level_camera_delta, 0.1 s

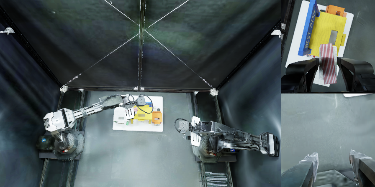R 279 994 209, -36 93 6, 18 0 98, 33. L -30 1056 365, 29 95 7, 22 0 -97, 36. Camera 1254, 2 91 42, 100 -3 0

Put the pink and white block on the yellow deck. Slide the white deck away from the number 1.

R504512498499501496499 L547513498500522495464
